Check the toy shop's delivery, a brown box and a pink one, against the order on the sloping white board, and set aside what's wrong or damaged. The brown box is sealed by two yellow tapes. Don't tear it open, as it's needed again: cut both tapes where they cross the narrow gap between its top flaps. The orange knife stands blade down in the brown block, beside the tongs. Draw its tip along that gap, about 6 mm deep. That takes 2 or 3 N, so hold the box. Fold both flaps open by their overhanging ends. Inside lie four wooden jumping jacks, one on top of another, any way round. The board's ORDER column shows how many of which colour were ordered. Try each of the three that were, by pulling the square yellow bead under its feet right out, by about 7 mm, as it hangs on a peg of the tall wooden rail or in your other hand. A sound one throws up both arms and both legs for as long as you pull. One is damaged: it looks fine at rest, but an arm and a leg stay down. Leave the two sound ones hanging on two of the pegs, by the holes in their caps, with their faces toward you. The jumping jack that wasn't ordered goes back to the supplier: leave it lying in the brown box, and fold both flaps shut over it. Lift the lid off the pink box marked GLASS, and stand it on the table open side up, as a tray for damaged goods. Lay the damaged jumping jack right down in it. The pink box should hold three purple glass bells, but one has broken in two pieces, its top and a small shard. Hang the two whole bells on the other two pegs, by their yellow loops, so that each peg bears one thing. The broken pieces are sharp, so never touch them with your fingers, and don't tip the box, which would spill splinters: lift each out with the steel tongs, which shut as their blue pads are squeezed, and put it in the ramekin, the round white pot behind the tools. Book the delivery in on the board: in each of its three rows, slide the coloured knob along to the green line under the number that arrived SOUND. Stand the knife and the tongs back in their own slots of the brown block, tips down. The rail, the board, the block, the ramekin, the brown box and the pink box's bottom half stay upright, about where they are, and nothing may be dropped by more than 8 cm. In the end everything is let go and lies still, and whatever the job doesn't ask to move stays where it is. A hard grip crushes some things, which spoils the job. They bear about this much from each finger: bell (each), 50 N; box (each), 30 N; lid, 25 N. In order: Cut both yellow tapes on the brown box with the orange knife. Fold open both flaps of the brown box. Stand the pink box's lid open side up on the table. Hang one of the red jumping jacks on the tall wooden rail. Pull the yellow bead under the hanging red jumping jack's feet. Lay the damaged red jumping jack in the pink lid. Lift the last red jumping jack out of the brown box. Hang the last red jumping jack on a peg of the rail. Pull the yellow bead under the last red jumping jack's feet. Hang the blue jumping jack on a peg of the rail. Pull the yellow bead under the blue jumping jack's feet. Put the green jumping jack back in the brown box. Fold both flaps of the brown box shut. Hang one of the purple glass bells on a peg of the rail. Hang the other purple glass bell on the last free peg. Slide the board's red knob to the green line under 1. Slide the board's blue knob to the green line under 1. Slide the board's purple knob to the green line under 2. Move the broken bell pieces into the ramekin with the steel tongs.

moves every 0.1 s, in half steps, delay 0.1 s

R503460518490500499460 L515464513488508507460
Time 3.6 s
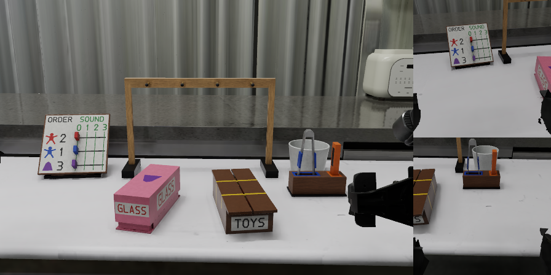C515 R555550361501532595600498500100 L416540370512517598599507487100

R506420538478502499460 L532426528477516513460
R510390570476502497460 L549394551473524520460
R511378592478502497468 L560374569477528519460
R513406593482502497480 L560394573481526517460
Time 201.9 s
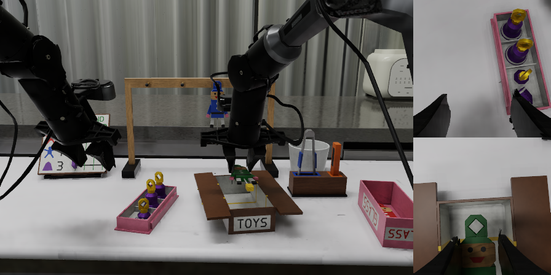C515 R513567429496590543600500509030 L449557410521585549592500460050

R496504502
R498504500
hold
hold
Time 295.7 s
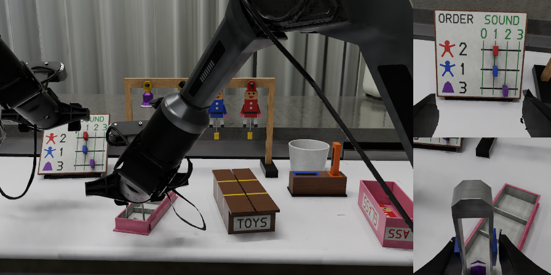C515 R466568407476550583596500528029 L420548445493549587600500508069

R498500498498500500495
R496500496
R496500496
R496500496
R496500498
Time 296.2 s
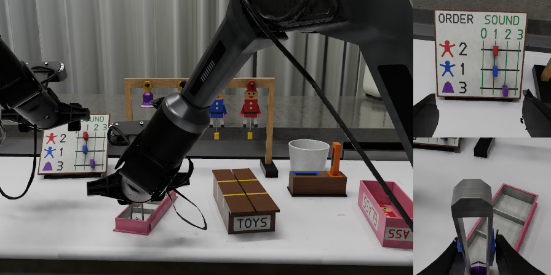C515 R466568407477550583596500527026 L420548445493549587600500508069

R496500498
R496500498
R496500498
R496500498
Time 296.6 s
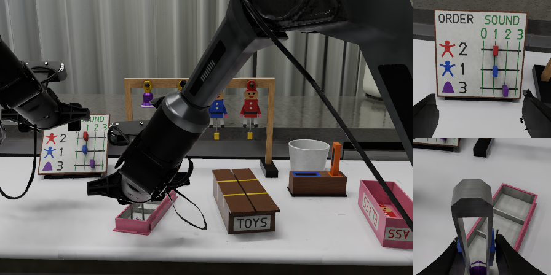C515 R466568407477551583596499527026 L420548445493549587600500508069

R496500498
R496500498
R496500498
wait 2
R498482498
R498464498
R502444500502500502500
R504422506506502504500
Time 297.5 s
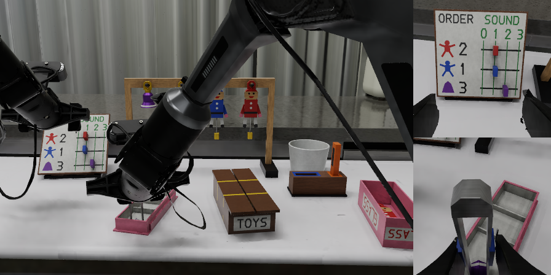C515 R466567406477554581596500528026 L420548445493549587600500508069

R529396522513508511500
R550382535517514515500
R571410546513514515500
R587446551507512510500
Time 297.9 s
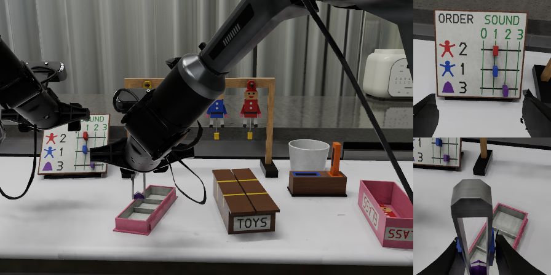C515 R469554408476549584597504525026 L420548445493549587600500508069

R589474551502510506500
R560484537502506502500
R556486535502502502500
R562488539500500504500
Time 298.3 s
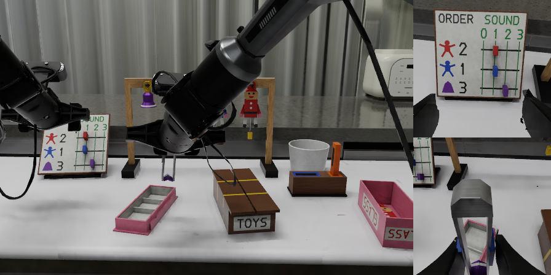C515 R482550416479549585598508520026 L420548445493549587600500508069

R577490546500500506500
R558488537
R558488535500502504500
R566488538498502504500
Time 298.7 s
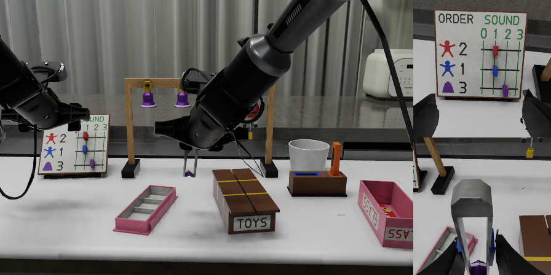C515 R491551421477550583597511520026 L420548445493549587600500508069

R579490546496504504500
R562488537498504504500
R562488537498506502500
R566488540498506502500
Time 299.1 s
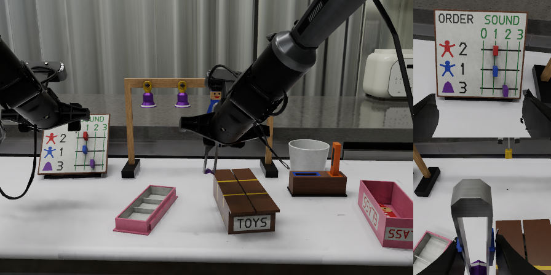C515 R501551426476554581597514519026 L420548445493549587600500508069

R579486550498508502500
R560480543502508504500
R560478543500508502500
R567482546498508502500
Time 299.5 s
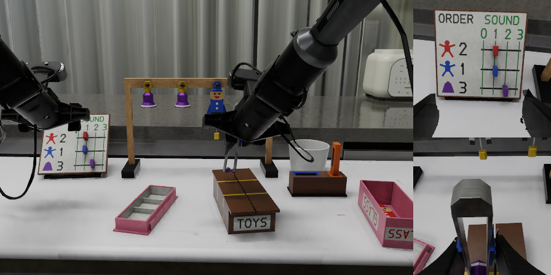C515 R511552431477557579597515518026 L420548445493549587600500508069

R579482556496508500500
R563486545500508500500
R561490545498510498500
R567490548498510498500
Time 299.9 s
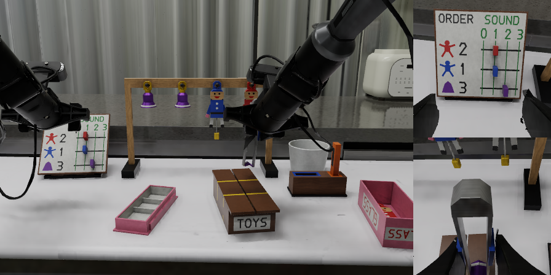C515 R521551436479561577598515516026 L420548445493549587600500508069

R579486556496512498500
R563484545498512498500
R559482549500512498500
R559480557500512496500
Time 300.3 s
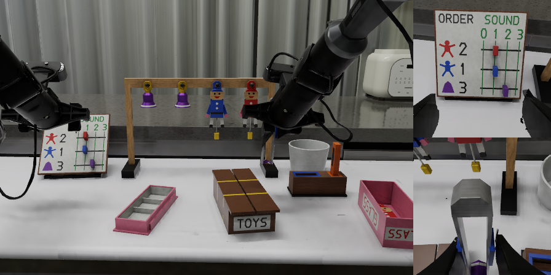C515 R531552442482565574598512513026 L420548445493549587600500508069

R570476568500512494500
R555474553504512496500
R551470555506510494500
R552464565508510494500
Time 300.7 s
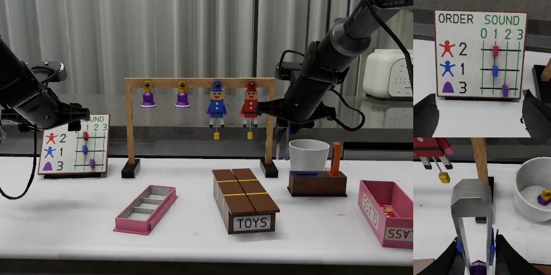C515 R540552450489570571599507509026 L420548445493549587600500508069

R558460579508512492500
R545462560510510495500
R545460560514512497500
R546456566518512499500
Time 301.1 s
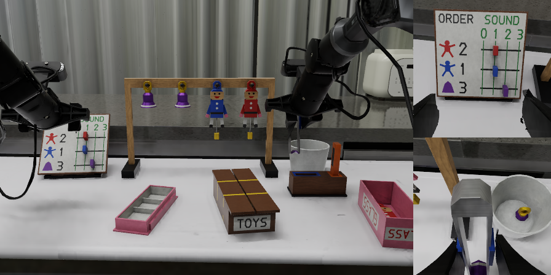C515 R547551458495571570600501506026 L420548445493549587600500508069

R554448579522514499500
R543452560520510501500
R543452562522510503500
R546452570524510503500
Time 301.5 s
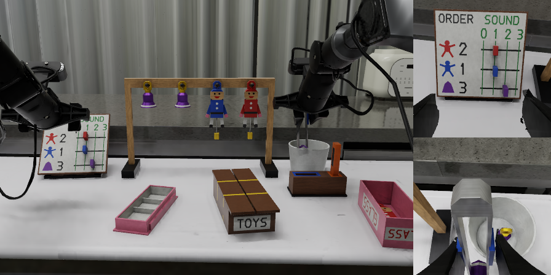C515 R553550467500569572600498501026 L420548445493549587600500508069

R555450581528512502500
R543450560526510503500
R526450535522506505500
R511446519518504505500
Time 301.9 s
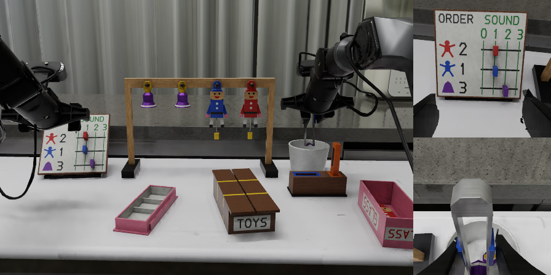C515 R560552475504566575600497497026 L420548445493549587600500508069

R503440516520502505500
R503438516520502503500
R493462510520502505500
R484488503518502505500
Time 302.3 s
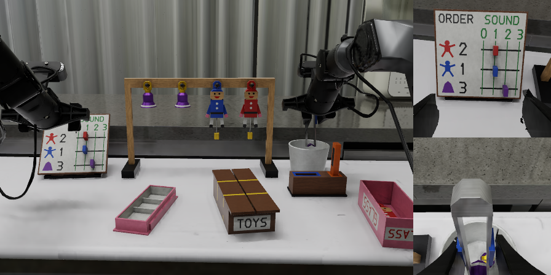C515 R561552476504565576600497497026 L420548445493549587600500508069

R484518501514502503500
R486536501508500502500
R488530503508498502500
R490526505506498502500
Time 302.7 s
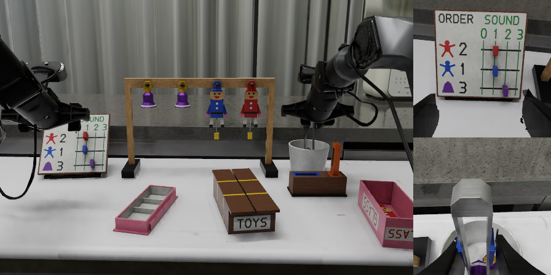C515 R560556476505562579600499495026 L420548445493549587600500508069

R492526504506498500500
R492524506
R492518506506500502500
R492510504506500502500
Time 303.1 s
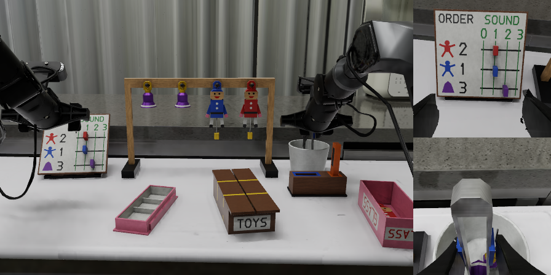C515 R560561476504561579600499495026 L420548445493549587600500508069

R492506504
R492506504
R492508504
R492510504
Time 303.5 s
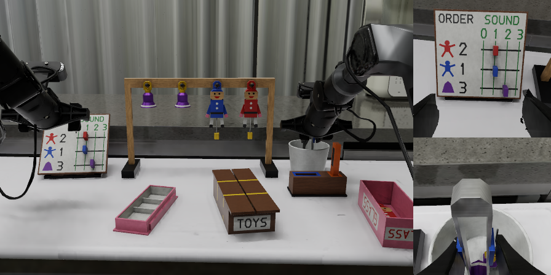C515 R560564476505561579600499495026 L420548445493549587600500508069

R492508504
R492502504
R492496502
R492492502
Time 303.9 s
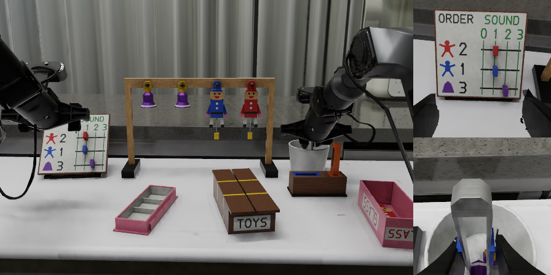C515 R560566476505561579600499495026 L420548445493549587600500508069

R492492502
R492490504506498502504
R492490504
R494490502
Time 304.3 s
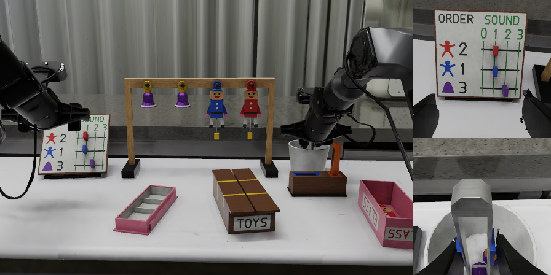C515 R560566476504560580600499495028 L420548445493549587600500508069

R494494502
R496494500
R498494500
R500494500
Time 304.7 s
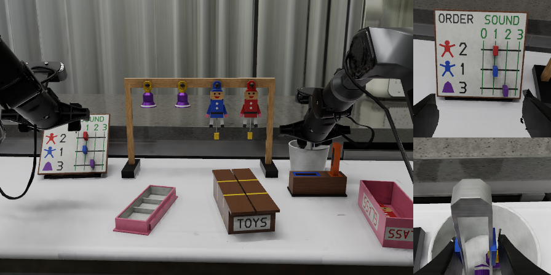C515 R559566476504559580600499496030 L420548445493549587600500508069

R500494500
R500494502
R502494502
R500496500
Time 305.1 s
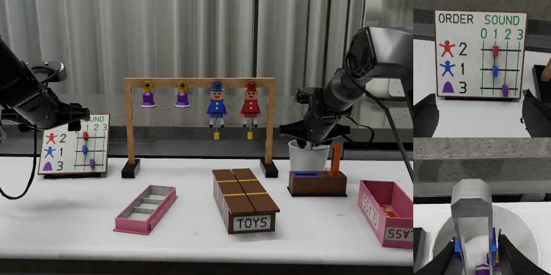C515 R559566476503559580600500496030 L420548445493549587600500508069

hold
hold
hold
hold
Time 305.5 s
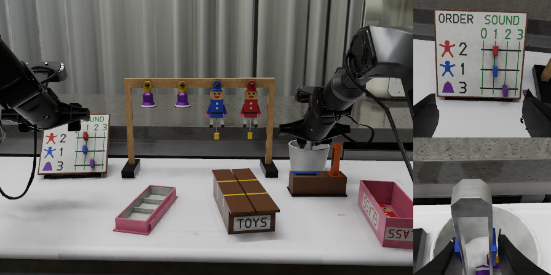C515 R559565476503559581600500496030 L420548445493549587600500508069

hold
R504458500506502500500
R508414502512502501500
R512386501526502501500
R512380503536500500500
R503390480540498500500
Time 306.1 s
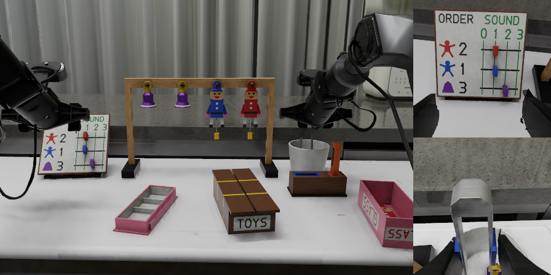C515 R559552477503551586600501496030 L420548445493549587600500508069

R498404458540498500500
R492440434530498500500
R490468424522498499500
R486492423514498499500
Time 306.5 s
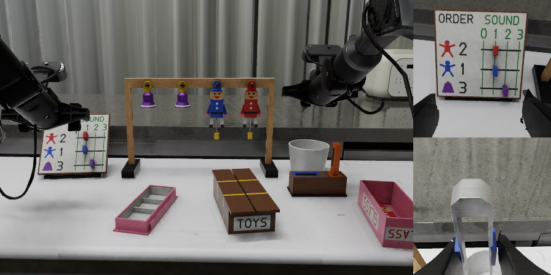C515 R558537470502534594600502497030 L420548445493549587600500508069

R484506421512498499500
R480510421512498499500
R478512421512498499500
R480520423510498497500
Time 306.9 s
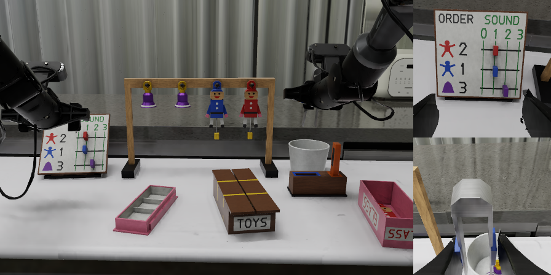C515 R555536454501527596600502499030 L420548445493549587600500508069

R480530425508498498500
R482538429508498498500
R487556453
R495564476500500496500
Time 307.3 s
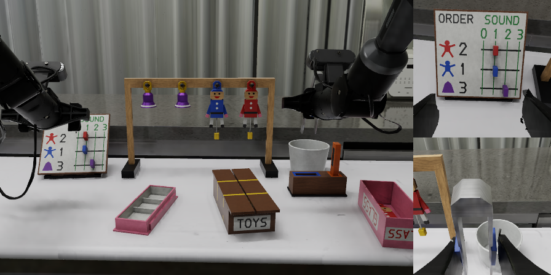C515 R551538441499522598600502500030 L420548445493549587600500508069

R498568492
R498572498496502496500
R498572498494502496500
R500564500494502496500
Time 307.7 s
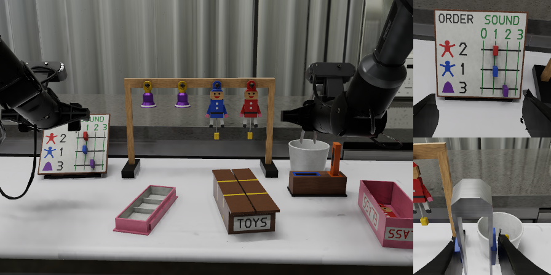C515 R551542440500520598600501500030 L420548445493549587600500508069

R500556500494500496500
R500552500494500496500
R500554500494500498500
R500556502494500498500
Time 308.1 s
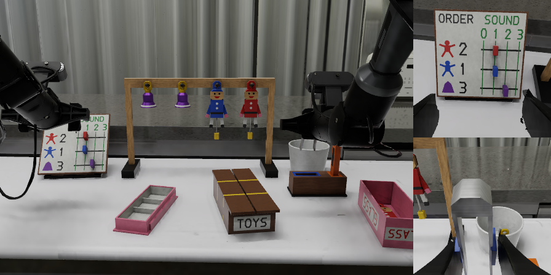C515 R551545440500520598600501500030 L420548445493549587600500508069

R500556502494500498500
R500552502494500498500
R500546500494500498500
R500540500494500498500
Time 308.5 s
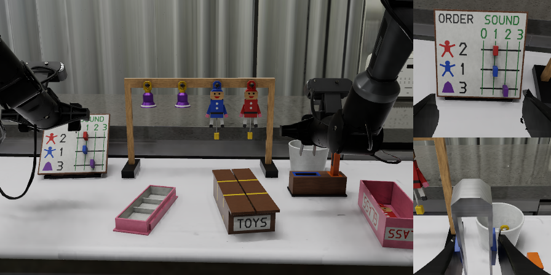C515 R551548440500520598600500499030 L420548445493549587600500508069

R500538500494500498500
R500538500494500498500
R500538500494500498500
R500530498494500498500
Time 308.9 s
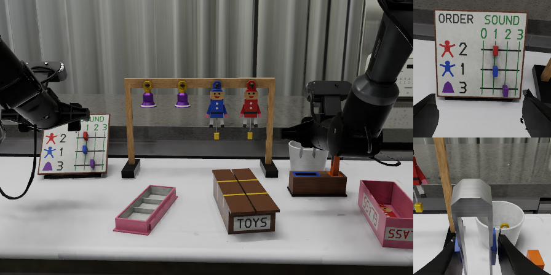C515 R551550440501521598600500499030 L420548445493549587600500508069

R500518498
R500506500
hold
hold
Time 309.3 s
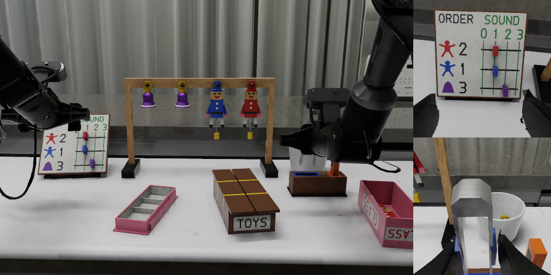C515 R551553440501523597600500500030 L420548445493549587600500508069

hold
R500510500
R500520500
R500524500
R500526500
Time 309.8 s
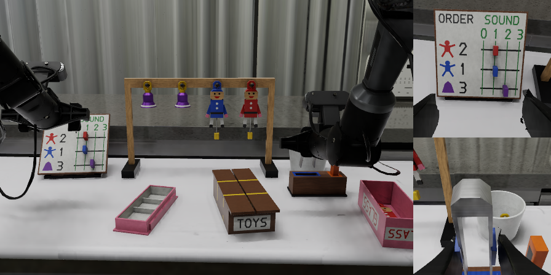C515 R551555440501523597600499499030 L420548445493549587600500508069

R500522500
R500518500
R500510500
R500504498
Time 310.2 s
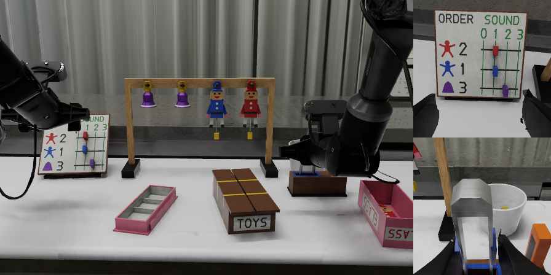C515 R551559440501523597600499499030 L420548445493549587600500508069

hold
hold
R500498496
R500498494
R500498492
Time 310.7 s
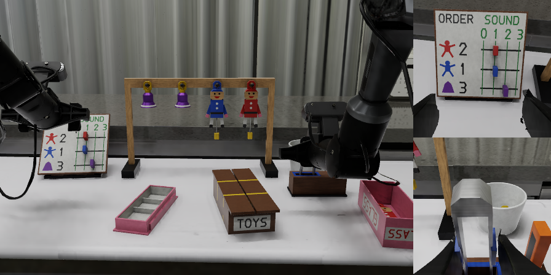C515 R551559439501523597600499499030 L420548445493549587600500508069

R499496490
R500494492
R500494494
R500496500498502502500
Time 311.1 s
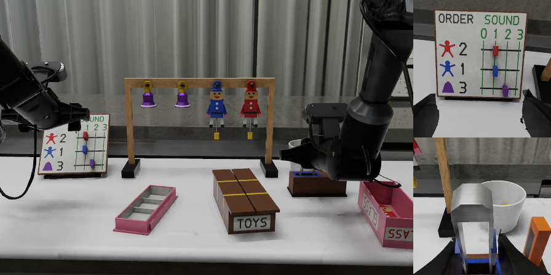C515 R551559438501523597600499499030 L420548445493549587600500508069

R502500502494502502500
R502502506492502502500
R502504508488502501500
R503504512484502501500
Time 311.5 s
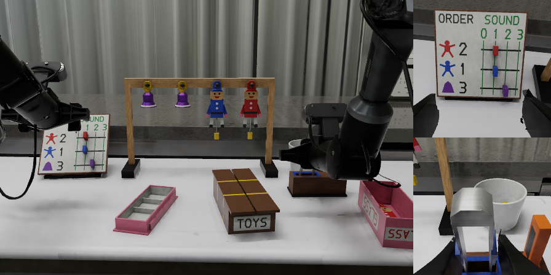C515 R551560438501525597600499499030 L420548445493549587600500508069

R505504516480502501500
R503506518476500501500
R503510518474500499500
R503508510480500499500
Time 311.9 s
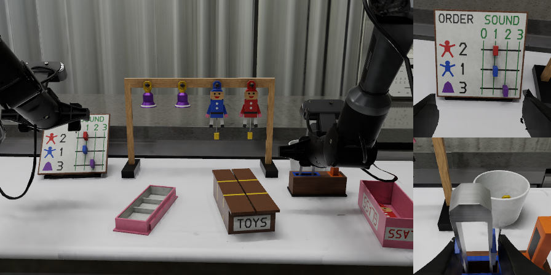C515 R551561441501534594600500499030 L420548445493549587600500508069

R504504504488502499500
R506502502492502500500
R504500500
R504500500
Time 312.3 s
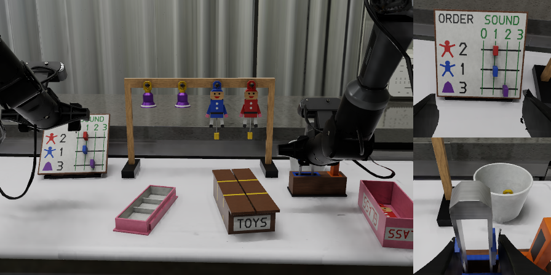C515 R551562442501539592600499500030 L420548445493549587600500508069

R504498500
R504498500
R504498500
R504498500
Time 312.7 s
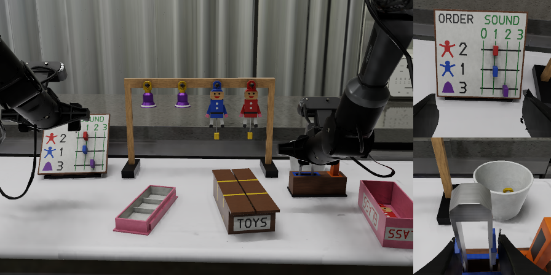C515 R551562441501541591600499499030 L420548445493549587600500508069

R504498500
R504498502
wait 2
R502510508492500500500
R503520514482500499500
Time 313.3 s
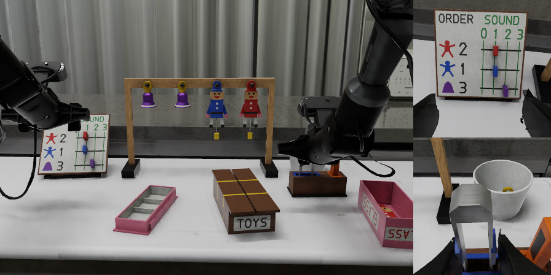C515 R551562442501542591600499499030 L420548445493549587600500508069

R501530514482500499500
R497536510486500499500
R496530506492498500500
R496518504
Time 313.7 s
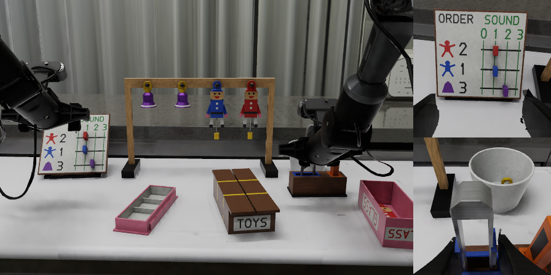C515 R552566443502549587600499499030 L420548445493549587600500508069

R496508502
R492506502
R492506502500498500520
R492504502500498500520
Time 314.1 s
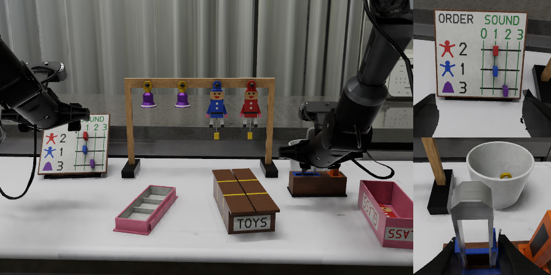C515 R552567443502550586600500498039 L420548445493549587600500508069

R492504502500498500511
R492502502
R494502500
R496500500
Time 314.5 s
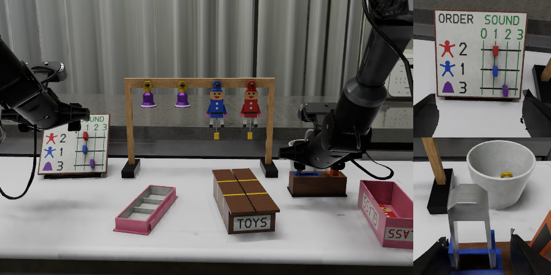C515 R552567443501551586600500498050 L420548445493549587600500508069

R497486474
R495472446
R494460428
R508458421496500504520
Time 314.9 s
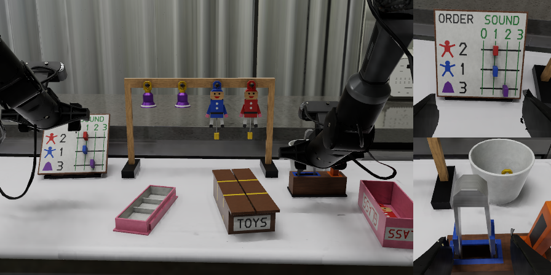C515 R551564437501551586600500499050 L420548445493549587600500508069

R522464421492502506520
R530474420487504511511
R538482418482508509500
R539486416478510509500
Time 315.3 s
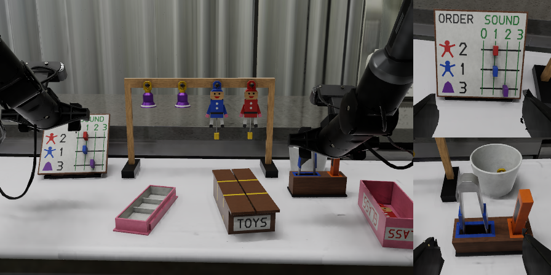C515 R553557428499552585600504499070 L420548445493549587600500508069

R540490418478510505500
R541492416480512503500
R541496416480514499500
R540498420480514497500
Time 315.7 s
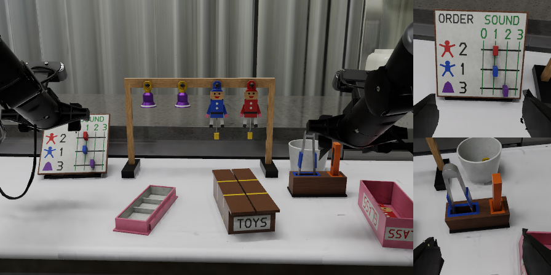C515 R559551416502558582600506493070 L420548445493549587600500508069

R529508440484510499500
R525514447486510499500
R523518453486510497500
R523518453486510497500
